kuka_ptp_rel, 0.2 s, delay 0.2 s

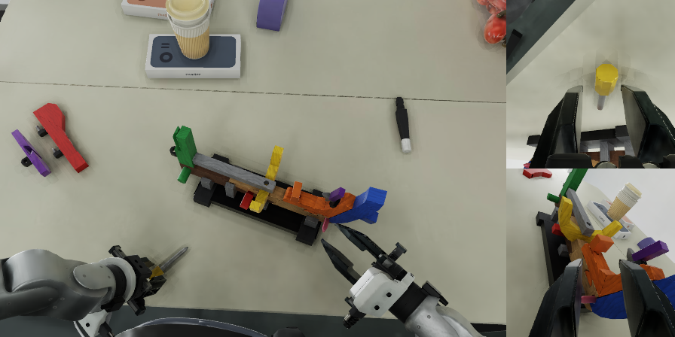R joints -1 -78 42 -12 17 -41 -7, 230 -105 115, 60 79 -9, 70 -47 54, 24. L joints -28 94 -57 -49 95 -33 -23, 162 152 19, 32 -27 -91, 62 79 -1, 28. Camera 62 -18 683, 41 6 -91, 14 -99 0

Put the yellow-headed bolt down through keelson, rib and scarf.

L: PTP_REL {A1 0.15, A2 0.06, A3 -0.01, A4 -0.06, A5 0.19, A6 0.15, A7 0.04}
L: GRIP(26.2)
